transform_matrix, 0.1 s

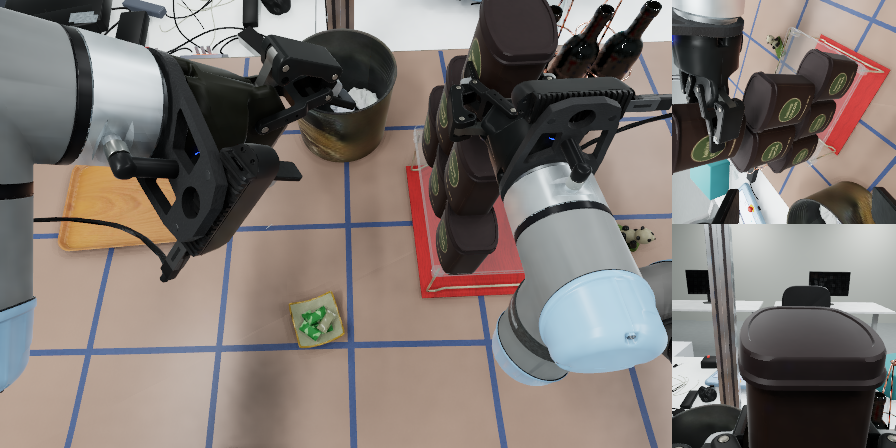R 543 -176 432, 99 1 -17, 1 -100 1, 65. L 427 22 472, 36 -62 -70, -35 60 -72, 87. Camera 183 1 804, 42 3 -91, -1 -100 -4
right matrix: 0.171 0.015 0.985 0.543 0.010 -1.000 0.013 -0.176 0.985 0.008 -0.171 0.432; gripper: 0.065
left matrix: -0.863 -0.352 0.361 0.427 -0.504 0.601 -0.620 0.022 0.001 -0.718 -0.696 0.472; gripper: 0.087

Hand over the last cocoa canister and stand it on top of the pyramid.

right matrix: 0.179 0.016 0.984 0.542 0.011 -1.000 0.014 -0.174 0.984 0.009 -0.179 0.418; gripper: 0.025
left matrix: -0.863 -0.352 0.362 0.427 -0.505 0.601 -0.620 0.022 0.001 -0.718 -0.696 0.472
